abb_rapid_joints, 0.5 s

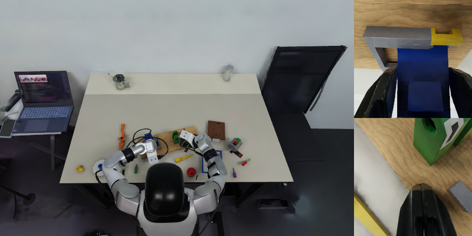R joints -54 -33 35 28 8 36 56, 360 -82 26, 24 53 -81, 92 -38 2, 0. L joints -67 46 -65 1 50 -15 -74, 346 102 54, 49 12 -86, -26 96 -1, 49. Camera -180 -18 1068, 57 -2 -82, 0 -100 2
T_ROB_R: MoveAbsJ [-54.4,-33.4,34.6,27.8,8.2,36.1,56.1], vmax, fine, tool0;
T_ROB_R: g_MoveTo 0.0;
T_ROB_L: MoveAbsJ [-67.2,45.5,-64.8,1.3,50.0,-14.6,-74.0], vmax, fine, tool0;
T_ROB_L: g_MoveTo 48.7;

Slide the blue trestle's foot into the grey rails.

T_ROB_R: MoveAbsJ [-53.6,-33.0,35.4,28.8,8.0,36.9,56.0], vmax, fine, tool0;
T_ROB_L: MoveAbsJ [-68.9,41.0,-65.7,4.8,50.4,-14.1,-74.4], vmax, fine, tool0;
T_ROB_L: g_MoveTo 6.1;
